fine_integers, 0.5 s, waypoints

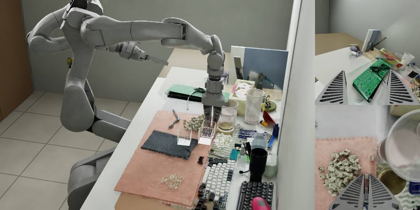R 381 -165 18, 0 0 -100, 93 -38 0, 10. L 207 250 165, 92 -2 -39, 12 -94 32, 119. Base. Camera -76 -1878 1071, 10 87 -48, 99 -12 0
38071,-16502,1847,-26037,-17540,1,1049,20672,25018,16526,24246,4157,16002,11921,0,0,0

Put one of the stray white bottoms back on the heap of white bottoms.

36571,-14994,4988,-26033,-17511,51,709,20692,25019,16500,24253,4159,15994,11918,-10,-8,1
